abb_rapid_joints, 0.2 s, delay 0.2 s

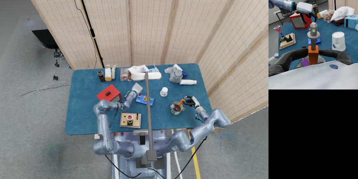R joints 31 -51 -11 -91 -78 54 82, 379 -380 179, 34 91 -24, 88 -40 -27, 19, tips -1 96 114, -14 115 144, -20 78 91, -37 79 82, -54 81 72. L joints -81 -89 -17 -78 4 39 77, 508 11 104, 2 -3 -100, 80 -60 3, 65, tips 3 85 135, 18 138 152, 19 79 82, 36 83 73, 54 83 67. Camera -119 46 1397, 46 -1 -89, -4 -100 -2
T_ROB_R: MoveAbsJ [31.5,-50.8,-11.4,-90.7,-77.6,54.1,81.5], vmax, fine, tool0;
T_ROB_R: g_MoveTo 18.9;
T_ROB_R: Set_thumb [-0.6,95.6,114.4];
T_ROB_R: Set_index [-14.4,114.9,144.0];
T_ROB_R: Set_middle [-19.7,77.8,90.9];
T_ROB_R: Set_ring [-37.4,79.4,82.4];
T_ROB_R: Set_little [-54.5,81.2,72.2];
T_ROB_L: MoveAbsJ [-81.4,-89.4,-17.3,-78.4,4.4,38.7,77.2], vmax, fine, tool0;
T_ROB_L: g_MoveTo 65.1;
T_ROB_L: Set_thumb [2.9,84.8,135.4];
T_ROB_L: Set_index [18.3,137.6,152.5];
T_ROB_L: Set_middle [18.8,79.0,82.3];
T_ROB_L: Set_ring [35.8,83.1,73.3];
T_ROB_L: Set_little [54.3,83.4,67.0];

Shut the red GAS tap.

T_ROB_R: g_MoveTo 0.0;
T_ROB_R: Set_thumb [-0.6,95.5,114.6];
T_ROB_R: Set_index [-14.4,114.6,143.8];
T_ROB_R: Set_middle [-19.5,77.9,90.4];
T_ROB_L: MoveAbsJ [-85.2,-92.4,-17.4,-73.4,-4.2,39.3,77.4], vmax, fine, tool0;
T_ROB_L: g_MoveTo 72.4;
T_ROB_L: Set_thumb [2.8,85.6,134.6];
T_ROB_L: Set_index [18.4,137.2,152.4];
T_ROB_L: Set_little [54.3,83.3,67.1];
